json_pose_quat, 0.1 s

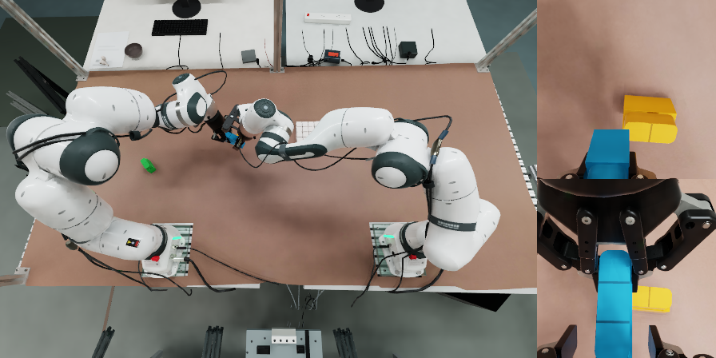R 446 188 135, 17 38 -91, 90 -44 -2, 64. L 471 238 114, -15 -31 -94, 90 -44 0, 33. Camera -46 36 1054, 31 2 -95, -1 -100 -2
{"right": {"position": [0.446, 0.188, 0.135], "rotation": [0.121, -0.829, -0.517, -0.176], "gripper": 0.064}, "left": {"position": [0.471, 0.238, 0.114], "rotation": [0.093, 0.834, 0.522, -0.150], "gripper": 0.033}}

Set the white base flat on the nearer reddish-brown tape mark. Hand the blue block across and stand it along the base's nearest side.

{"right": {"position": [0.448, 0.192, 0.134], "rotation": [0.114, -0.826, -0.520, -0.183]}, "left": {"position": [0.470, 0.238, 0.114], "rotation": [0.093, 0.834, 0.523, -0.149], "gripper": 0.000}}
